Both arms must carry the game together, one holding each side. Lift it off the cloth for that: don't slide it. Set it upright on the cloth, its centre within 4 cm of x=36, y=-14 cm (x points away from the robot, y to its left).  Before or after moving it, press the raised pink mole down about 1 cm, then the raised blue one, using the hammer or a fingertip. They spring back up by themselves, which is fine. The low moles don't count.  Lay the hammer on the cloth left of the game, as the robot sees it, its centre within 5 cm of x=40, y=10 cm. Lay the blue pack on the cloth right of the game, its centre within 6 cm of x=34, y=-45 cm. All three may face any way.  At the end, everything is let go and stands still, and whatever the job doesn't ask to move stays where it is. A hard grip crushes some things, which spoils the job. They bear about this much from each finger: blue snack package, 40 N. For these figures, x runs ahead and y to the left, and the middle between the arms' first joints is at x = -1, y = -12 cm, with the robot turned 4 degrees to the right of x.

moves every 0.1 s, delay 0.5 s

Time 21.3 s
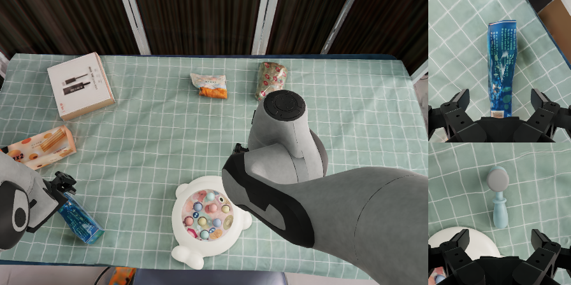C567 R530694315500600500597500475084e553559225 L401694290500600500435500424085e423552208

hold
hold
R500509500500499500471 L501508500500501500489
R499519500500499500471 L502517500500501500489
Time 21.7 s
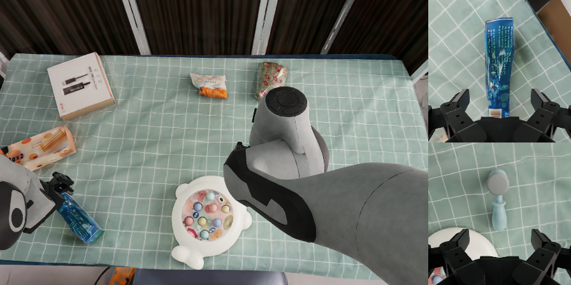C567 R530695316500600500597500477084e553560227 L400694289500600500435500424085e423553208

R499528500501499500475 L502526500500501500493
R499529500501499500484 L502526501
R500516500501499500494 L501514502
R500513500 L500512502
R500512501 L500512501
R499517500 L500517500
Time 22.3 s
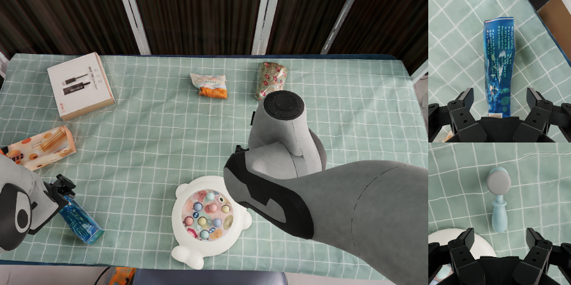C567 R530699315500600499598500479066e554561229 L401699289500600500434500425073e423553212

R499512501 L501511501
R500507501 L501506502
R500506501 L500505501
R500509500 L500508500
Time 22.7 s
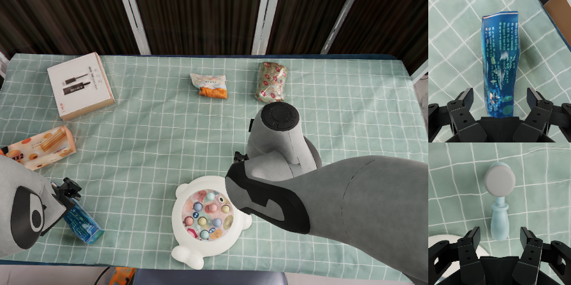C567 R530707315500600500598500480055e554565234 L401706289500600500434500425074e424555220

R500509501 L499508501
R501507501 L499506502
R500506501 L499506501
R500505501 L500505501
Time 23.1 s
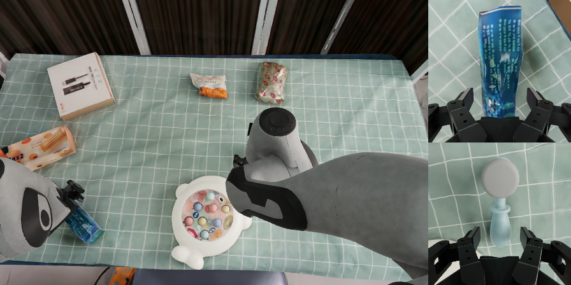C567 R530712315500600500598500480055e554567238 L401710289500600500434500425074e424557226

R500502501500501500460 L501502501500500499460
R500499501500501500460 L500499501500500499460
R500498500500500500460 L500498500500500500460
R500499499500500500460 L500499500500500500460
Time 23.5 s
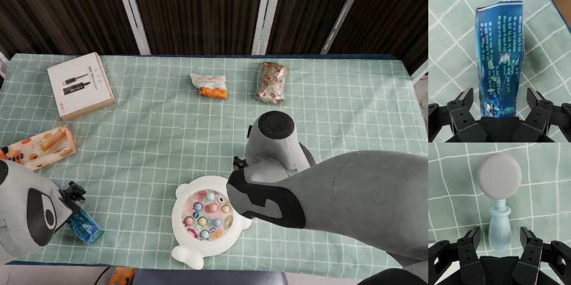C567 R530715315500600500598500480055e554569240 L401713289500600500434500425074e425558229

R500499499500500500467 L500499500500500500460
R500499499500500500471 L500500500499500500460
R500499500500500500471 L500500500499500500460
R499499500500500500471 L500500500499500500460
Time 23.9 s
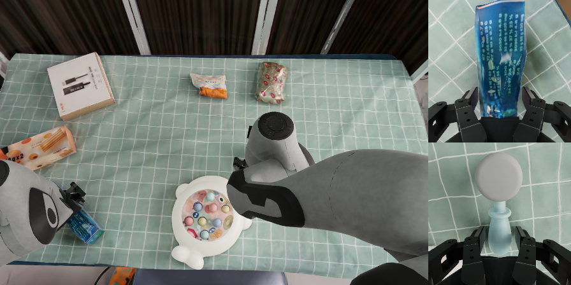C567 R530716316500600500598500479037e554569241 L401714289500600500434500425056e425558231

L500500500500500500460
hold
hold
hold
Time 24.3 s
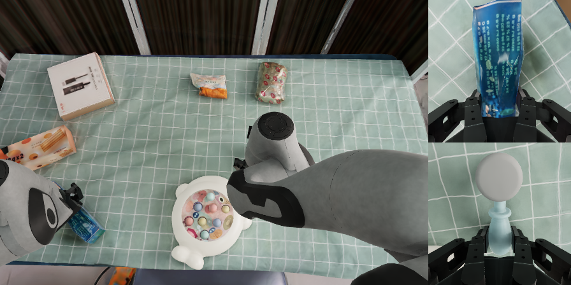C567 R530716315500600500598500479029e554569241 L401713289500600500434500425041e425558230

R500487500 L500487500
R500474500 L500474500
R501457499 L501456499
R501452498 L500450498
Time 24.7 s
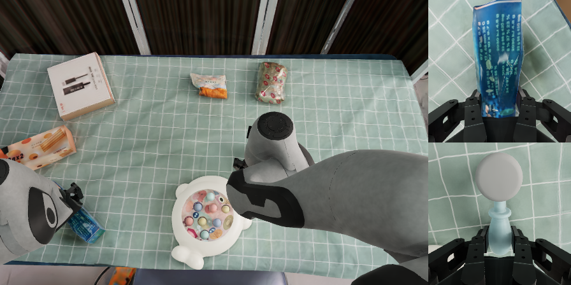C567 R530716315500600500598500479029e554569240 L401713289500600500434500425041e425558229

R500458498 L500455498
R499465499 L500463498
R499484499 L499482499
R501496500 L499494499
R501504500
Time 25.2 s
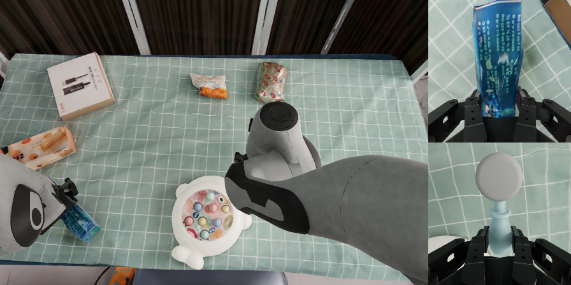C567 R530701316501600501598500479029e553563231 L401699290500600500434500425041e424554215

R500503501
R500500502
hold
hold
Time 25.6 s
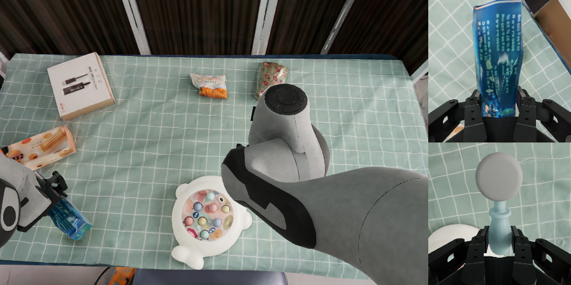C567 R530691315500600500598500479029e553559223 L401689289500600500434500425041e423552202

hold
hold
hold
hold
hold
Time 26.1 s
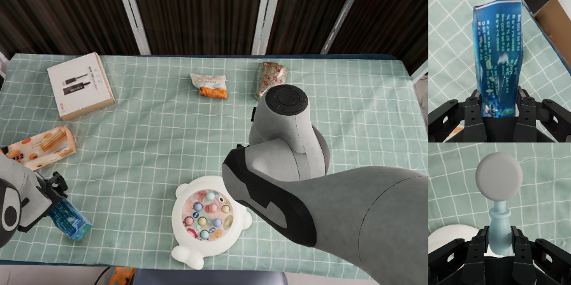C567 R530692315500600500598500479029e553559224 L401690289500600500434500425041e423552203

R488500496 L495500500
R476500493 L489500500
R466500489 L483500500
R466500489 L481501501
R470500490 L482501501
R469499490 L483501501
R468500490 L483501500
R468500490 L482501500
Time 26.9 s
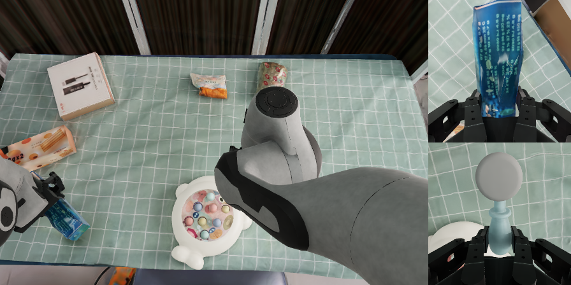C567 R523692314500600500598500480029e552559224 L398690289500600500434500425041e423552203

R468500490 L482501501
R468500490 L482500501
R468500490 L483500501
R468500491 L483501501
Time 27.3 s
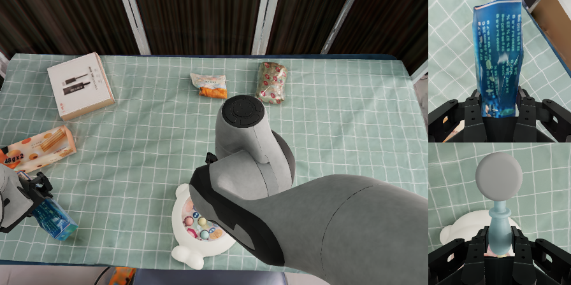C567 R510692310500600500598500480029e548559223 L391690289500600500434500425041e422552205

R469500491 L486501501
R468499490 L489501501
R468500490 L495501501
R468500490
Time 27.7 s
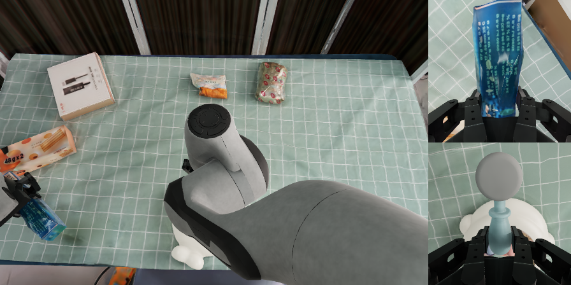C567 R496692305500600501598500480029e545560224 L384690289500600500434500425041e421553207

R468500491
R469500491
R468499491
R468500490
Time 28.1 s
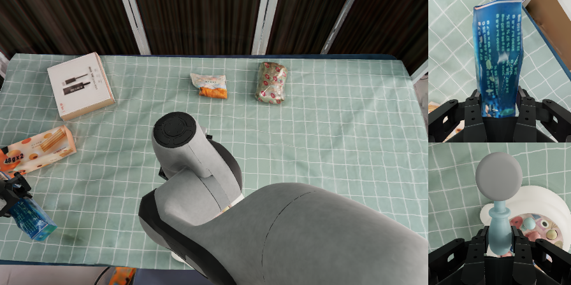C567 R483692301500600500598500480029e542561226 L379690289500600500434500425041e420553208

R468500490
R468500490
R468500491
R468500491
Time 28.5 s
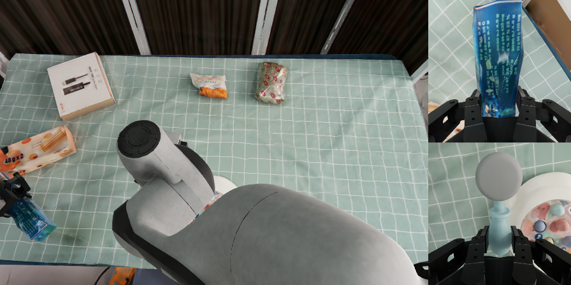C567 R469692297500600500598500480029e538563228 L379690289500600500434500425041e420553209

R468500491
R468500491
R470506491
R472513492
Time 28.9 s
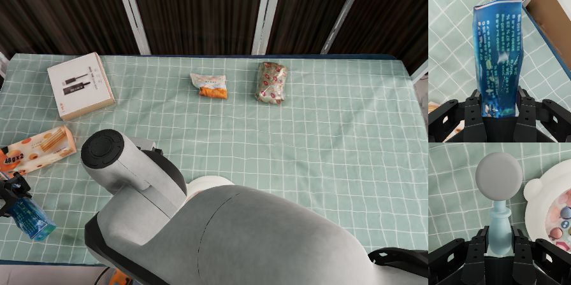C567 R456692293500600500598500480029e533565230 L379690289500600500434500425041e420553209

R483525495
R491531499
R499520501
R499516501
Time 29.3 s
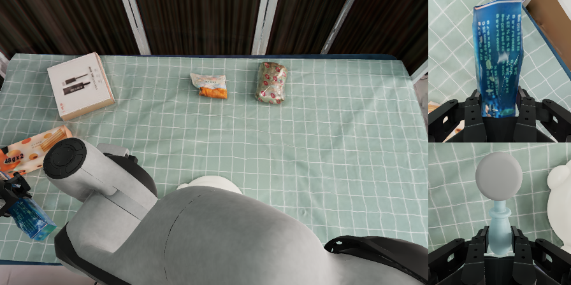C567 R442692289500600500598500480029e527569233 L379690289500600500434500425041e420553209

R499514501
R500520499
R500516500
R500509501
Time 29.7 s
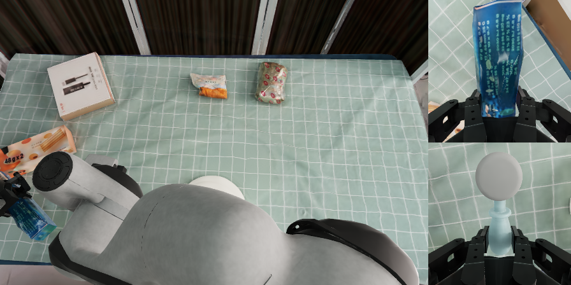C567 R436702287500600500598500480029e522575237 L379690289500600500434500425041e420553209

R499506501
R499509500
R499510500
R500507501
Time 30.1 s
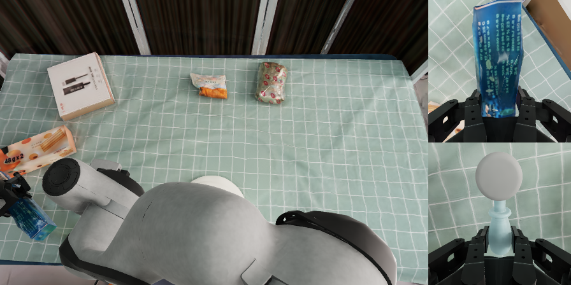C567 R436709287500600500598500480029e520579240 L379690289500600500434500425041e420553209

R500506500
R500507500
R499506500
R499503500
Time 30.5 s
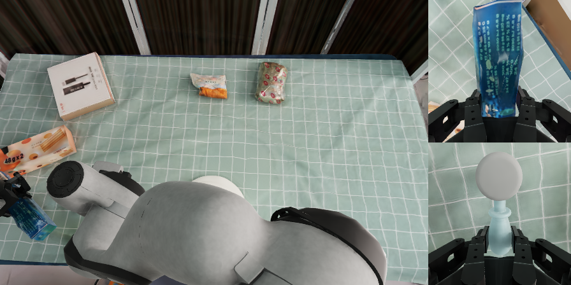C567 R436713287500600500598500480029e519581241 L379690289500600500434500425041e420553209

hold
hold
hold
hold
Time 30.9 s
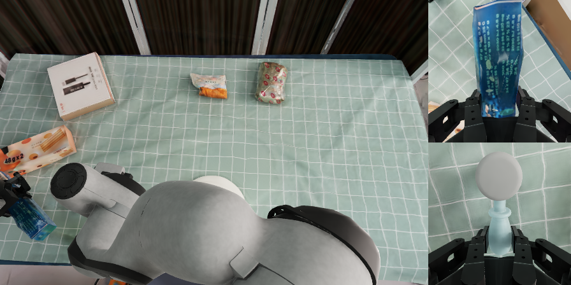C567 R436716287500600500598500480029e518582242 L379690289500600500434500425041e420553209

R501499500500500500527
R501499500500500500527
R501484500500500500527
R500470499500500500519
R500473499499500500510
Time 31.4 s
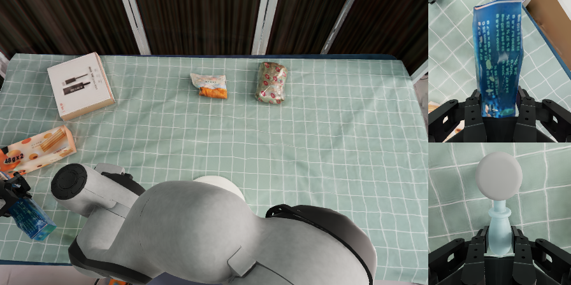C567 R435716287500600500598500480029e518582242 L379690289500600500434500425041e420553209

R501476498
R501477499
R501464500
R501473498
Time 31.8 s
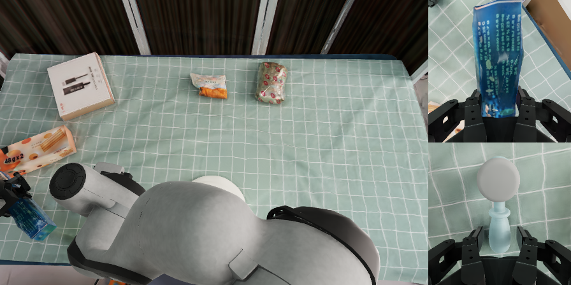C567 R435710288500600501598500479055e519580241 L379690289500600500434500425041e420553209

R511484500 L514499500
R522490505499501501500 L528499499
R527480509 L536499499
R529483506500501501500 L533499498
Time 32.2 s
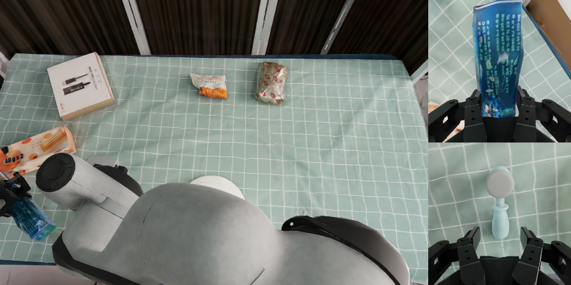C567 R435701288500600500598500479056e522576237 L379690289500600500434500425041e420553209

R529496503 L532499498
R533504507499501500500 L535499498
R534501511500502501500 L536498498
R533497509 L534499497
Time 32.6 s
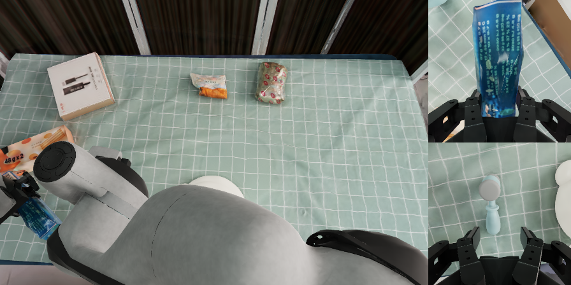C567 R441692290500600500598500478056e526570233 L386690289501600500434500425041e421553207

R531497506500501501500 L534499498
R532499507499502500500 L535499498
R533499509 L535499498
R532499509500501501500 L535499498
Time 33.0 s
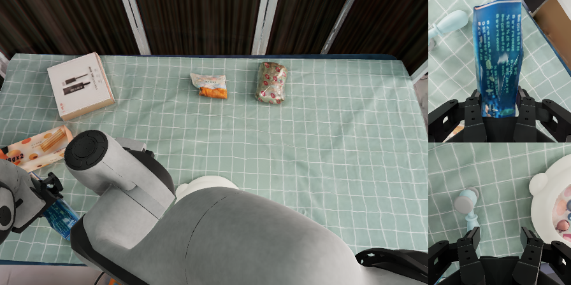C567 R455690293501600500597499476056e532565229 L400690289501600500434500425041e423552203

R533499509500502501500 L535499498
R533499508 L535499499
R532499508500501501500 L535499498
R532498509 L535499498
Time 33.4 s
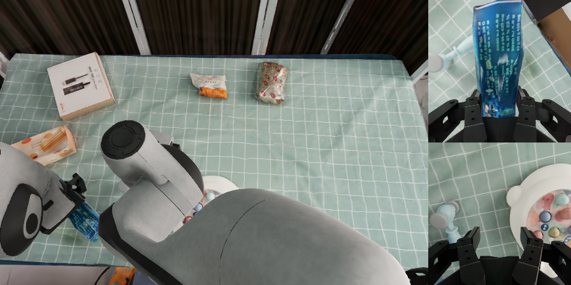C567 R468689297501600500596499474056e537562226 L414690288500600500434500425041e425552200

R533499508500501501500 L535499498
R532499508500502500500 L535498498
R532499509 L535499499
R532499509500501501500 L534499499
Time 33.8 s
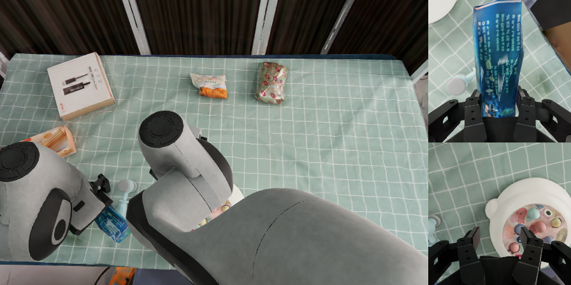C567 R482689301501600500596499471056e541560223 L429690288500600500434500425041e427552199

R532499509500502501500 L534500499
R533499509 L535500499
R531499508500501500500 L535499499
R531499509 L535500499
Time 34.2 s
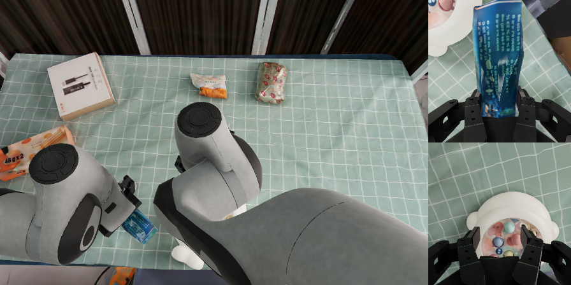C567 R496688304501600500595499469056e545558220 L444690287500600500434500425041e429552199

R533499510500501501500 L535499499
R533499509500502501500 L535500499
R532499509 L534499499
R531499508500501500500 L534500499
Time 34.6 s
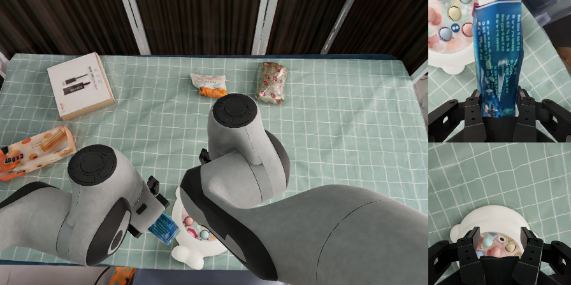C567 R512687309501600500594499466056e548557219 L460689286500600500434500425041e432552202

R532499509500502500500 L535499499
R533498510 L535499499
R533499510500501501500 L535499499
R532500510 L534500499
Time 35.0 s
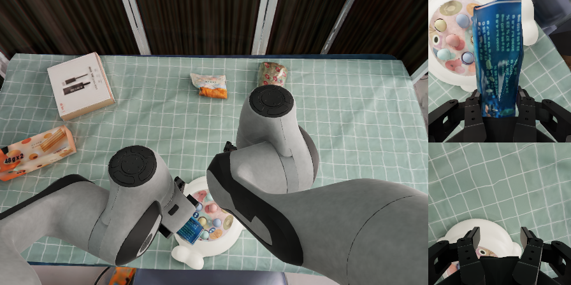C567 R524687312500600500593500464056e550557219 L473689286500600500434500425041e435552205

R531500510499501501500 L533500499
R532499511499502500500 L534500499
R532499511 L534499500
R532500510500501500500 L534499500
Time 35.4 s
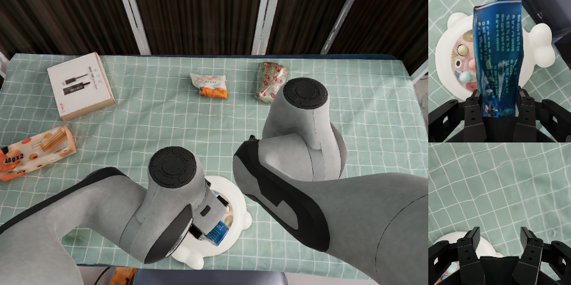C567 R538686316501600501592499462056e553557219 L488689285500600500434500425041e439553209

R533501510 L534499499
R533500510500501501500 L534499499
R532499511500502501500 L534499500
R532499510 L534500500
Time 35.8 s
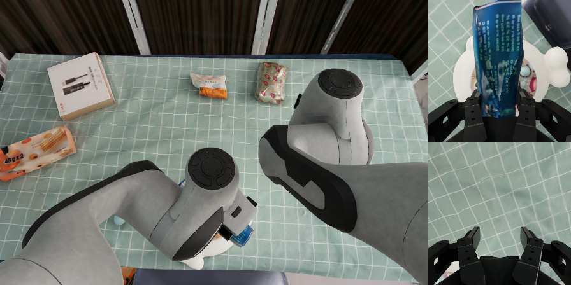C567 R552686320500600500591500460056e556558221 L502689285501600500434500425041e443554214

R531500511500501500500 L534500500
R531500510 L534499499
R533500511499501500500 L534498500
R534500510499502500500 L534499501
